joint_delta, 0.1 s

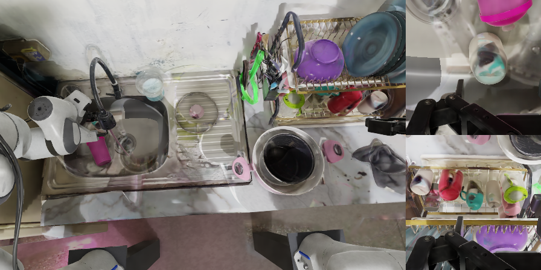R joints -5 -62 -7 -161 -3 127 -9, 347 -447 541, 47 -1 -89, 1 100 0, 87. L joints 8 30 -1 -134 2 181 1, 569 454 143, 28 4 -96, -6 100 2, 88. Camera 164 9 1101, 30 -2 -95, -7 -100 0

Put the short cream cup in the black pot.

L507543490535492504493500
